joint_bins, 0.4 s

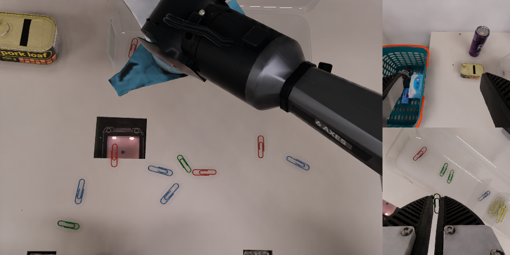R joints 47 102 -77 -20 56 23, 318 -36 98, 37 1 -93, 53 -83 21, 6. L joints -1 42 -69 0 68 0, 213 290 338, 80 0 -60, 1 -100 2, 94. Camera 7 -11 699, 34 -7 -94, -1 -100 7

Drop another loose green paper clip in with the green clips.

125 137 124 119 122 143 5 128 128 128 128 128 128 255
